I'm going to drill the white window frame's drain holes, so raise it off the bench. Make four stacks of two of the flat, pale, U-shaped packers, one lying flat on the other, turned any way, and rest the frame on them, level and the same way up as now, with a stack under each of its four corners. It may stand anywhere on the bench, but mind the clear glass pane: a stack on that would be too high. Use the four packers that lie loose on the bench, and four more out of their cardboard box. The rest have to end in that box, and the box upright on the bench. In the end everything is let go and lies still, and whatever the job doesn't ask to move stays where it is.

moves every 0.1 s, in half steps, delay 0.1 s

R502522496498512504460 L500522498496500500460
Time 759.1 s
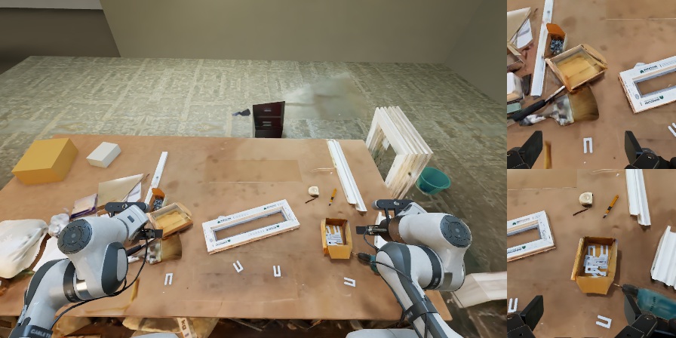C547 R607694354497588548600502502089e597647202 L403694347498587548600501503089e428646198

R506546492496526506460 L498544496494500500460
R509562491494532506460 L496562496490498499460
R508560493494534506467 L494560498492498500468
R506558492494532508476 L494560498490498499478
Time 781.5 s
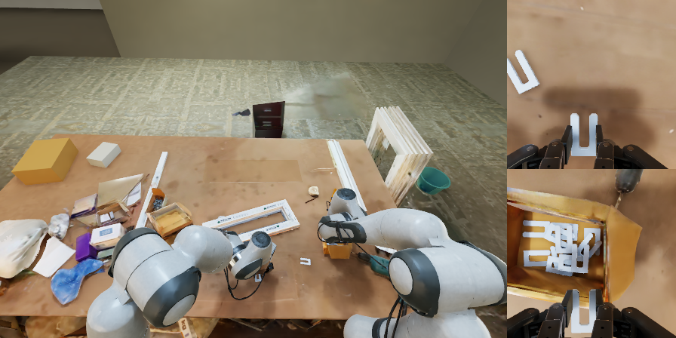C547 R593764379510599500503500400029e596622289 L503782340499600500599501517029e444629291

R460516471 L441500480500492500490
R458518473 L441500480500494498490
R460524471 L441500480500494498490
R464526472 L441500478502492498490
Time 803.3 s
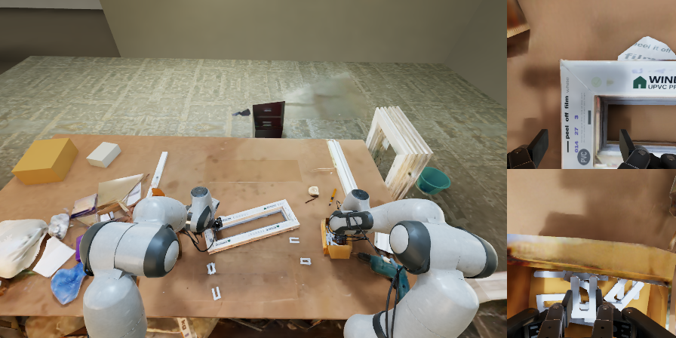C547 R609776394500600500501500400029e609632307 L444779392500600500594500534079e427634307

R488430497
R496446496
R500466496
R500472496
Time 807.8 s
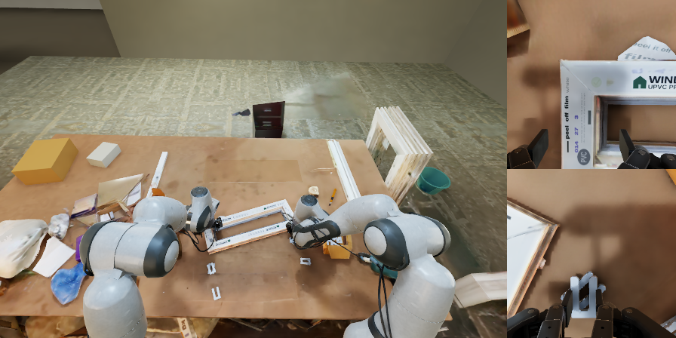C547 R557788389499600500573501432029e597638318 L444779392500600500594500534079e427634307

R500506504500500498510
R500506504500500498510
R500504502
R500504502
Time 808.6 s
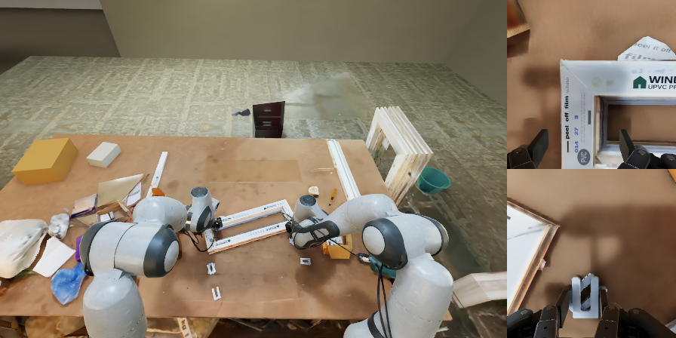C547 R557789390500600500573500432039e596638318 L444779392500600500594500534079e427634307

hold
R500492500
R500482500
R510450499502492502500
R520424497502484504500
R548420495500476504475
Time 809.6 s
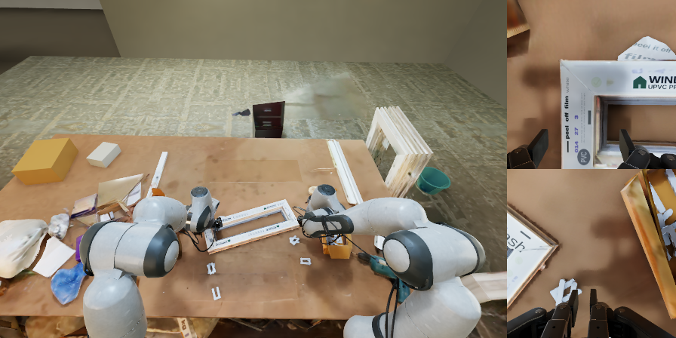C547 R572768391496600501588504452014e601628302 L444779392500600500594500534079e427634307

R555472491502480504500
R561478490502480504500
R561482488502480504500
R561488486502478504500
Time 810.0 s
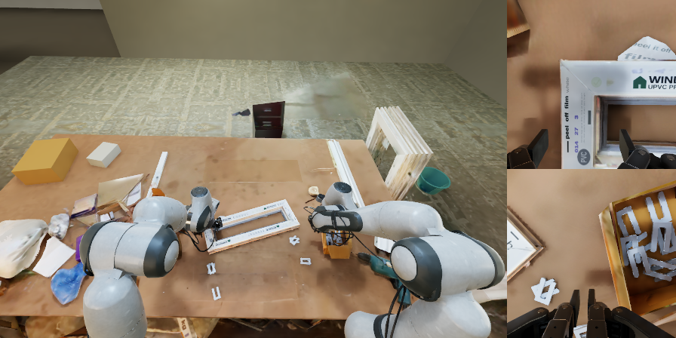C547 R585763390494600501594506466014e602625296 L444779392500600500594500534079e427634307

R561492484500480504500
R561498484500482504500
R551500485502482504500
R535500488502488504500
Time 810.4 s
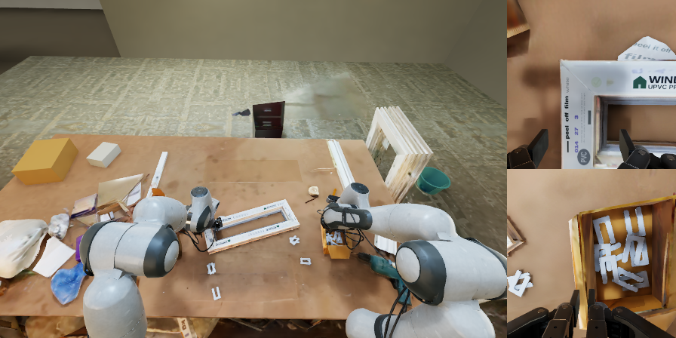C547 R597763387491600501598509480014e603624293 L444779392500600500594500534079e427634307

R529498490502490502500
R526498494500490502500
R527500492500492502500
R520500493500494502500
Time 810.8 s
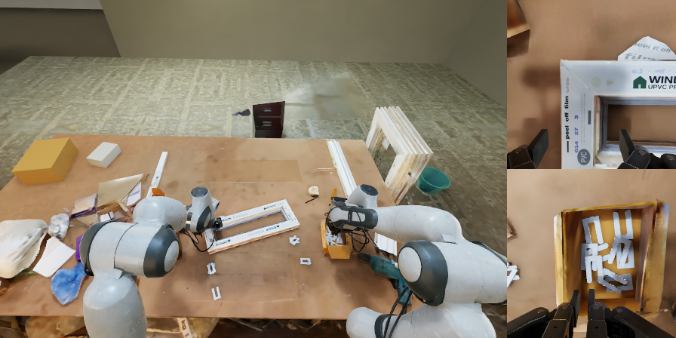C547 R603763385490599500599510487014e604624292 L444779392500600500594500534079e427634307

R512500495500496500500
R512498495500496500500
R514498495502494500500
R516498493
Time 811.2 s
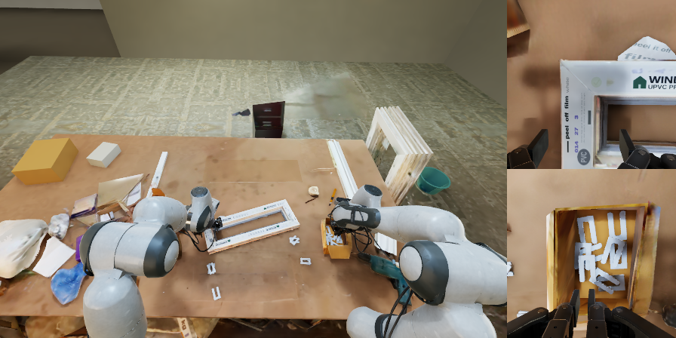C547 R606762385490599501599510490014e605624292 L444779392500600500594500534079e427634307

R514500493500496502500
R508500496
hold
hold
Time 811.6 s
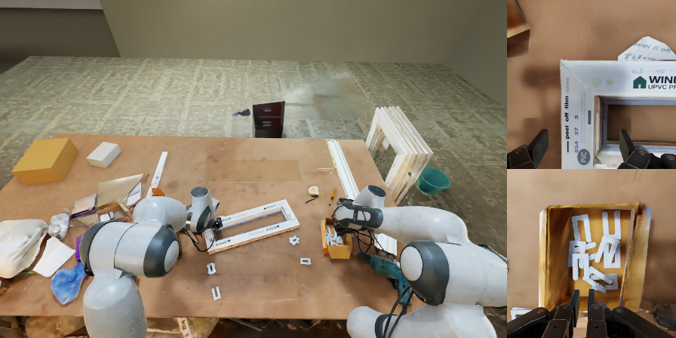C547 R608762384489599500599511492014e605624291 L444779392500600500594500534079e427634307

hold
hold
hold
hold
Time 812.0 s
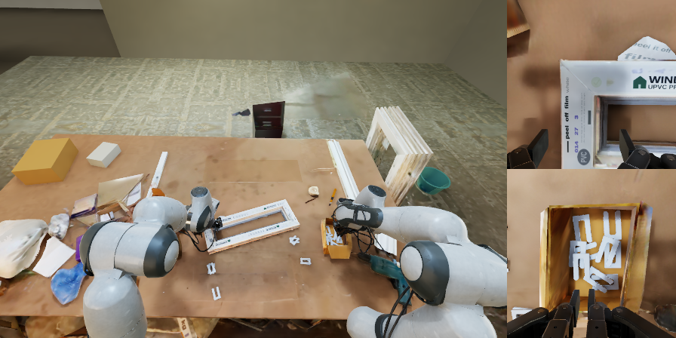C547 R608762384489599500599511492014e606624292 L444779392500600500594500534079e427634307

R496524500504500498500
R492548502508500496500
R490566503508500494500
R494560504506500494500
R500538506
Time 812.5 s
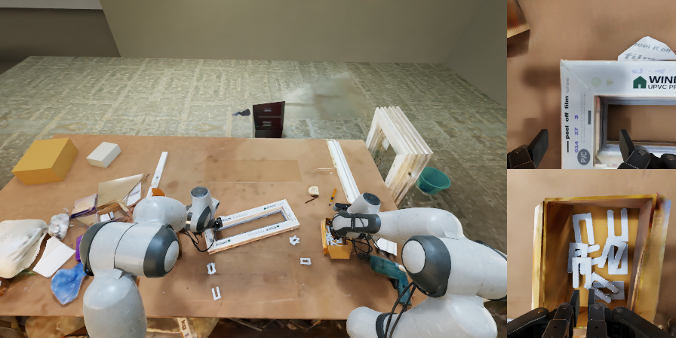C547 R606773384491599505599509493014e609626297 L444779392500600500594500534079e427634307

R500530504
R500526504
R500526504
R502522504
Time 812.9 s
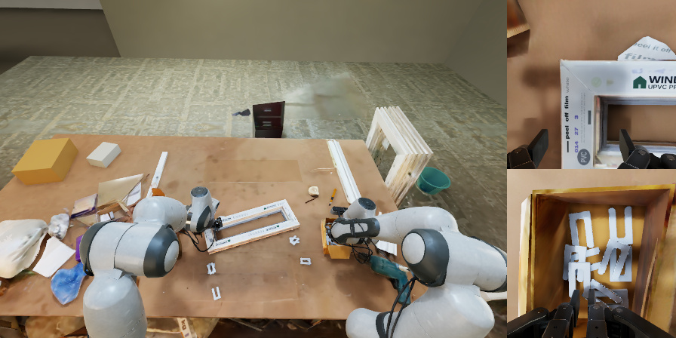C547 R605780385492600505599509493014e613629301 L444779392500600500594500534079e427634307

R502516504
R498514504
R500514502
R502514502
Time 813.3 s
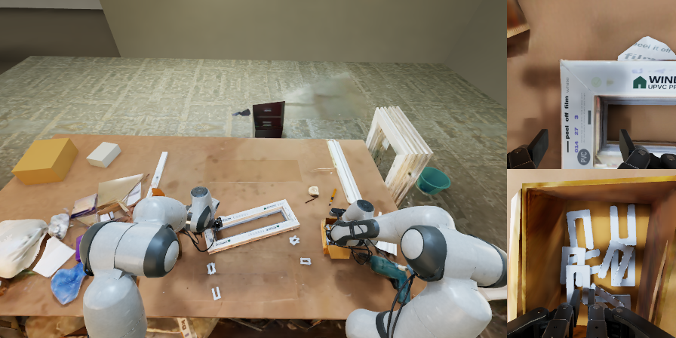C547 R605783385492600505599509493014e614631304 L444779392500600500594500534079e427634307

R502514504
R500508504
R500502504
hold
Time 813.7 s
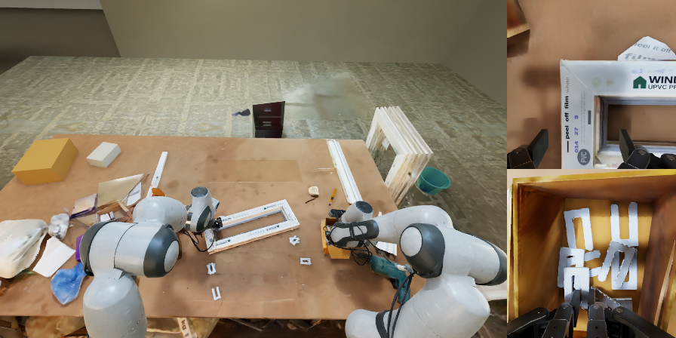C547 R605784385492600505599509493014e615632305 L444779392500600500594500534079e427634307

hold
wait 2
R502506500
R500512500
R500514500
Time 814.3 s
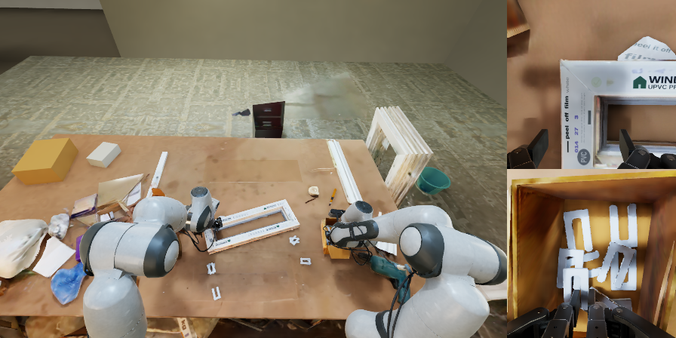C547 R605785385492600505599508493014e615632306 L444779392500600500594500534079e427634307

R500510502
R502506502
R502506502
R502506502500500500493
R502508502500500500493
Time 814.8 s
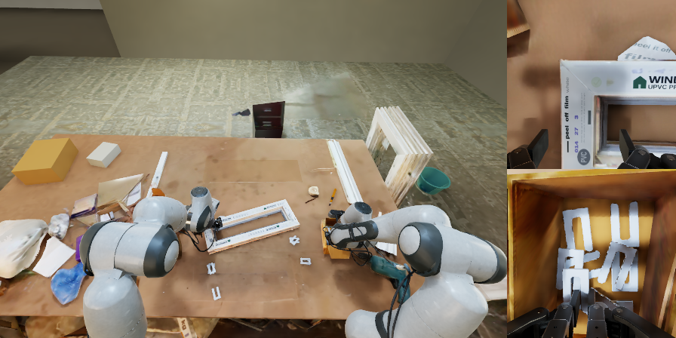C547 R605786385493600506599508493013e615633307 L444779392500600500594500534079e427634307

R500508502500500500494
R500506500
R500498498
R500490498
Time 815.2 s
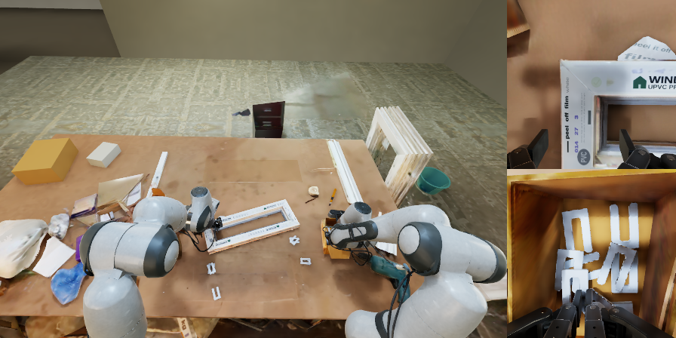C547 R605786385493600506599508493008e615632306 L444779392500600500594500534079e427634307

R502464496500500502493
R504440494500500502493
R507422490498500500493
R503420490
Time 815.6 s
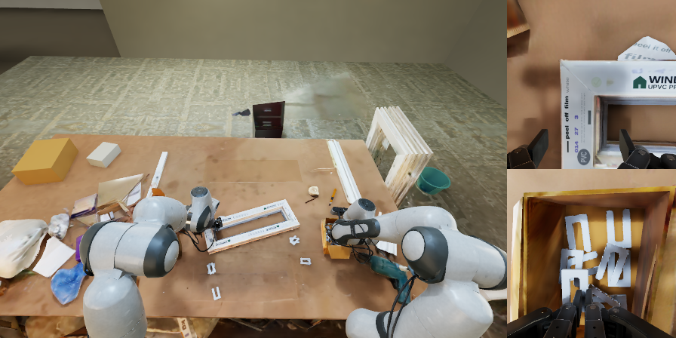C547 R607776385492600506599508493008e612629300 L444779392500600500594500534079e427634307

R500434492
R502450492
R500470492
R500474494
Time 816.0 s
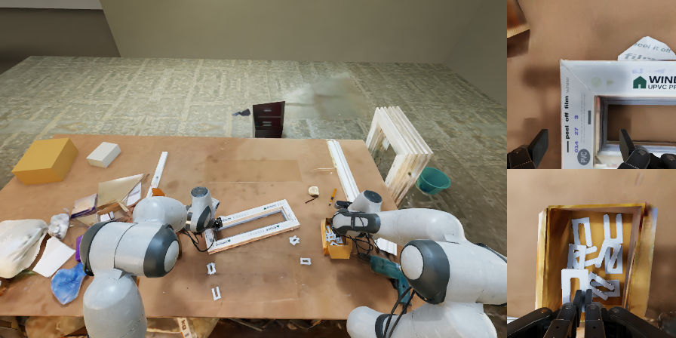C547 R607765385492600505599508493008e605624292 L444779392500600500594500534079e427634307

R498486496
R498494496
hold
hold
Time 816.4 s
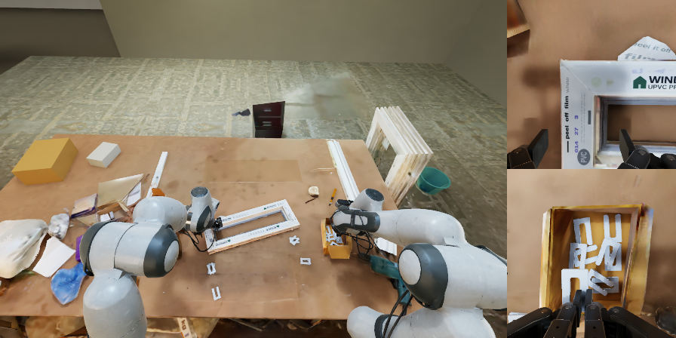C547 R607763384492600505599508493008e603623290 L444779392500600500594500534079e427634307

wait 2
R470500494
R440500490500498500493
R434498490
R441498488502498498493
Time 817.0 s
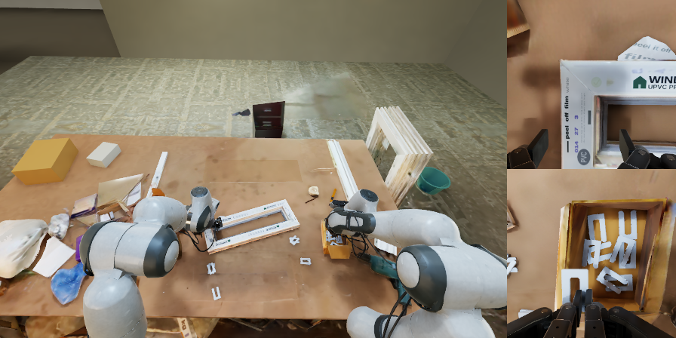C547 R597763383492600505599508494008e600622289 L444779392500600500594500534079e427634307

R443502486
R433504484500498500493
R435502480
R437504478500498500493
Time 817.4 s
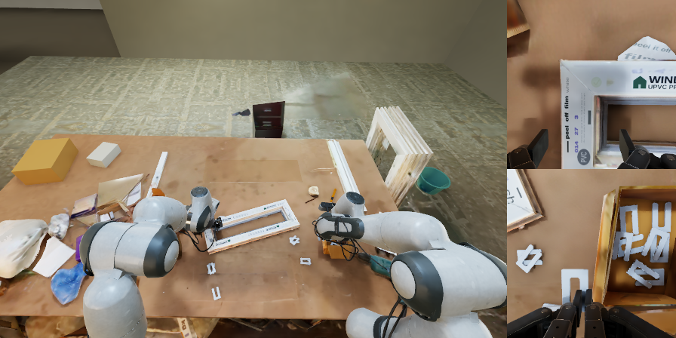C547 R584764380492600505600508496008e596622287 L444779392500600500594500534079e427634307

R439506476
R437506476502498500493
R439506474502496498493
R440508472
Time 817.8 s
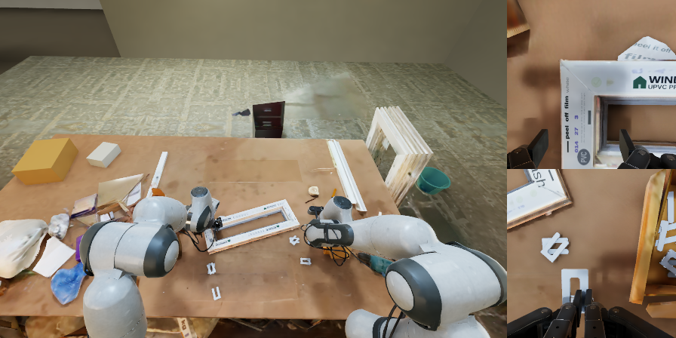C547 R570765374492600505600509499008e592621286 L444779392500600500594500534079e427634307

R442508472500498500493
R444508473
R442508472500498500493
R440508470
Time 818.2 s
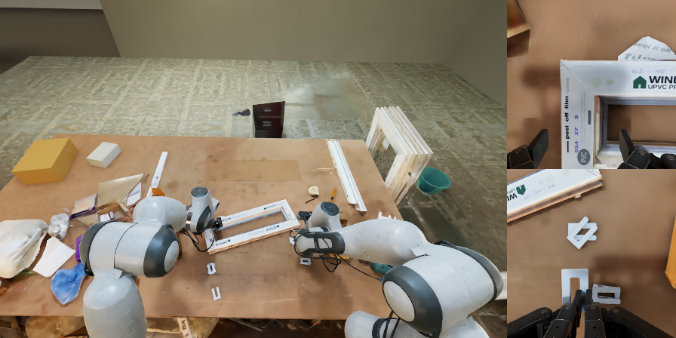C547 R558767368491600504600509501008e589621285 L444779392500600500594500534079e427634307

R442508472500498498493
R442510472502496500493
R440510472
R440510470500498500493
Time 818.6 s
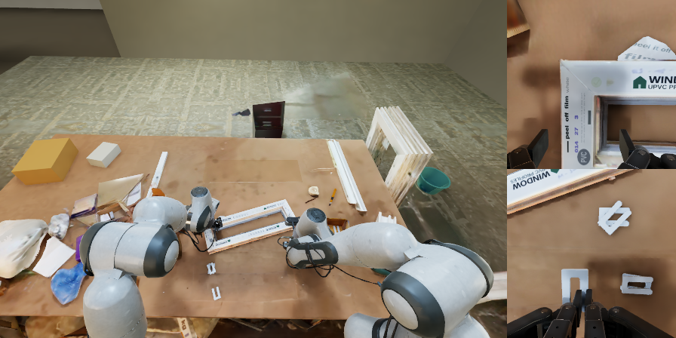C547 R545769362491599505600509503008e587621285 L444779392500600500594500534079e427634307

R440510472
R439510474500498500493
R441510474
R439510474500498500493
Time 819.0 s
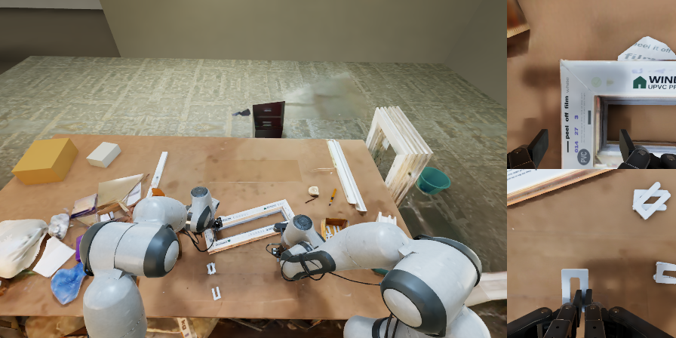C547 R532771356491600504600509505008e587623289 L444779392500600500594500534079e427634307

R437508474500496500493
R439510474
R441510474500498500493
R439510474
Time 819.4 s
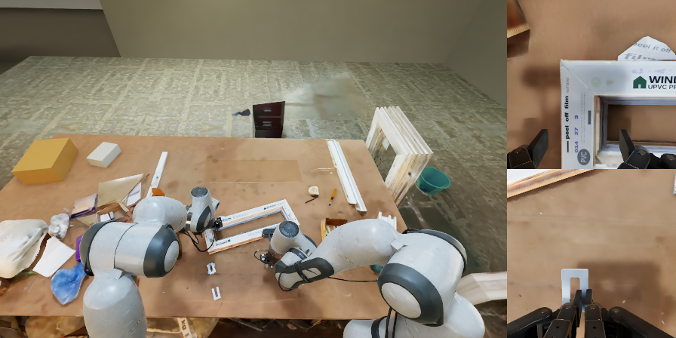C547 R519773349491600504599509507008e585624294 L444779392500600500594500534079e427634307

R439510474500498498493
R441510474502496498493
R441510474
R441512474500498500493
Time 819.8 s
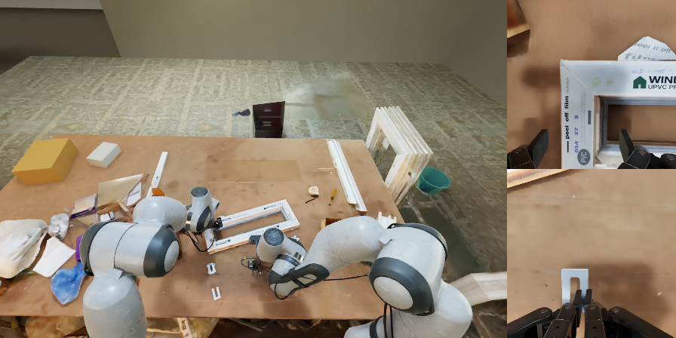C547 R506774343491599504599509510008e582627298 L444779392500600500594500534079e427634307

R441512476
R439510476500498498493e465516516
R439510476e461514510
R440510472500498498493
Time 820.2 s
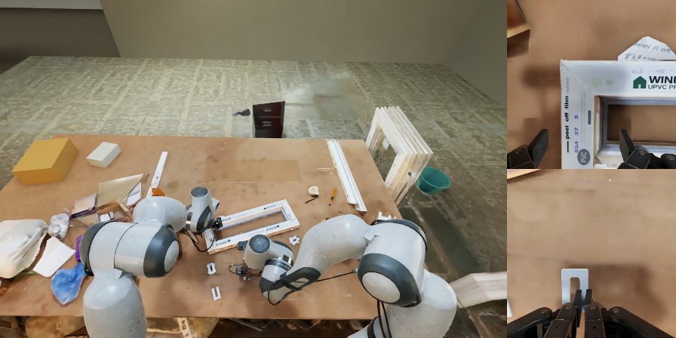C547 R493776337491600504599509511008e576630303 L444779392500600500594500534079e427634307

R441512474500496500493
R443512481
R439512476502498498493
R437510474
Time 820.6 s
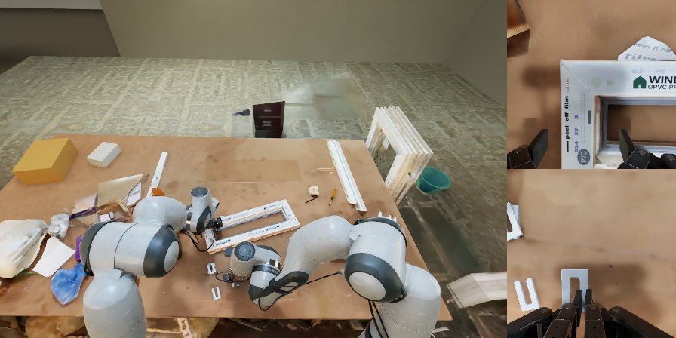C547 R480779331491600503599509514008e569634305 L444779392500600500594500534079e427634307

R439512474500498498493
R443512479500496500493
R467510490
R473512490
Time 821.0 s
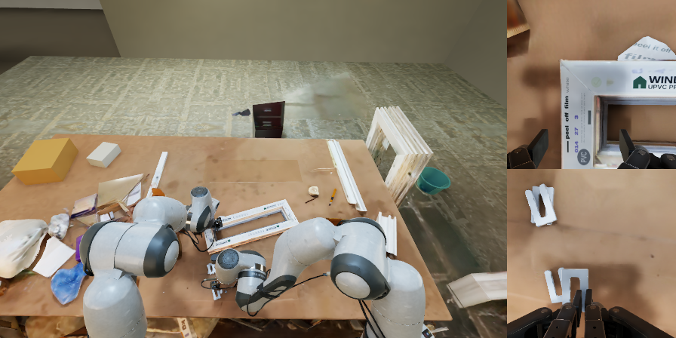C547 R469781326491600503598509516008e562639307 L444779392500600500594500534079e427634307

R473516490
R465518486
R478514493502498498493
R490512501
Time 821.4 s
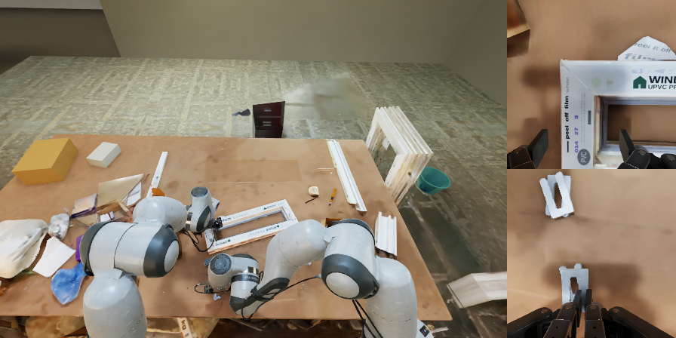C547 R464783323491600503598508517008e558642308 L444779392500600500594500534079e427634307

R492516500
R490518497
R490516499
R496508502
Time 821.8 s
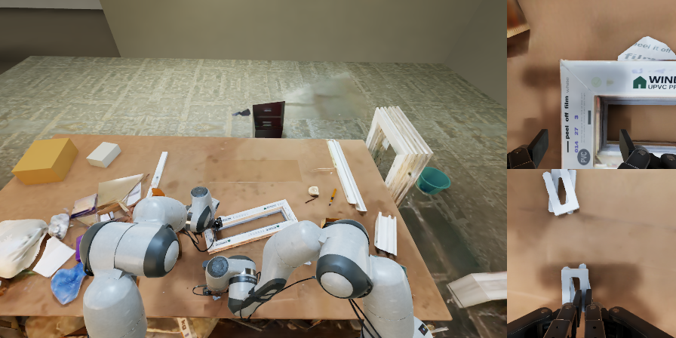C547 R462786322491600503598508517008e556644309 L444779392500600500594500534079e427634307

R496510502
R498512502
R498510502
R498508502
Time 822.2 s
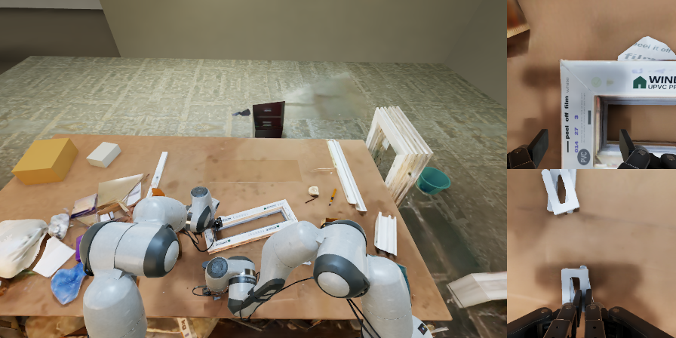C547 R462788322491600503598508517008e555645310 L444779392500600500594500534079e427634307

R498506502
R498506500500500500514
R498504502500500500506
R498502502500500500506e494498492
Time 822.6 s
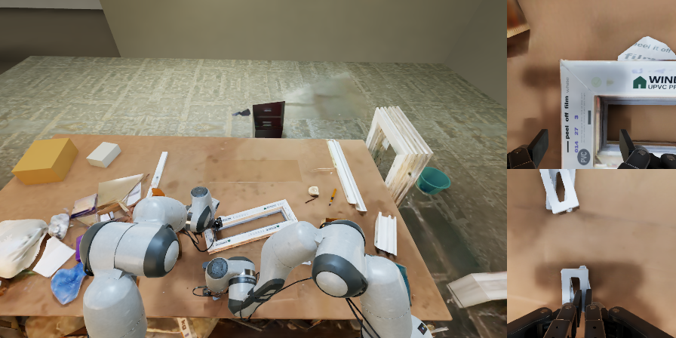C547 R462789322491600503598508517017e554646310 L444779392500600500594500534079e427634307

Re494498492
hold
hold
hold
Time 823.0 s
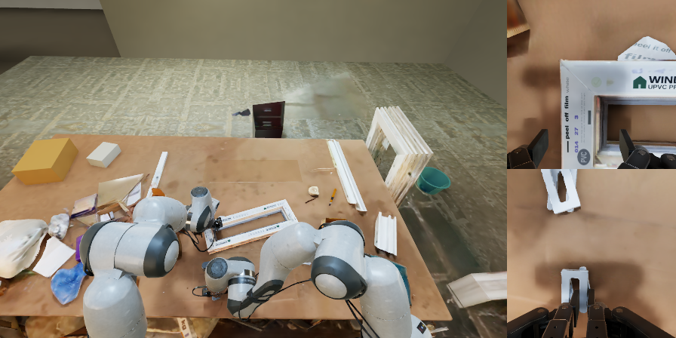C547 R462789322491600503598508517014e554645309 L444779392500600500594500534079e427634307

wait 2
R500492500
R500482500
R506448506500500500540
R513422509500498498540
R530438528500496498540
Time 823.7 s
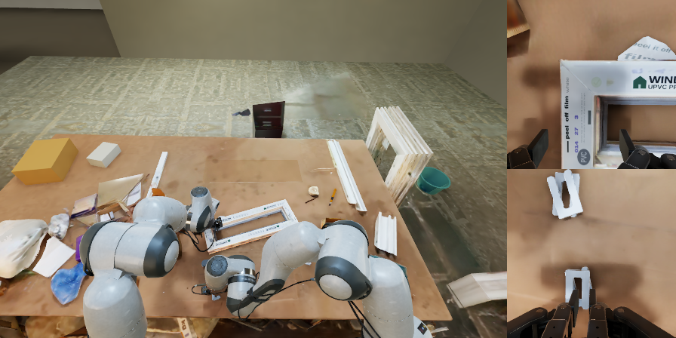C547 R462780324491600504598508517025e557642308 L444779392500600500594500534079e427634307

R542472539498496498540
R545502547496498500540
R541500549498498500537
R539496542500496498529
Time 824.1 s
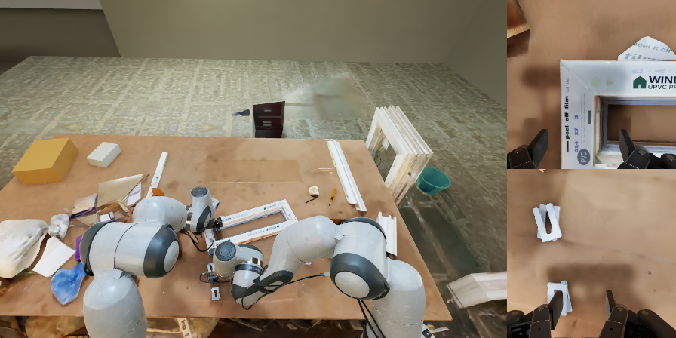C547 R471778334492600503598507519061e564638308 L444779392500600500594500534079e427634307

R541496543500496498519
R543496547498498498511
R543498547
R541498547498496500500
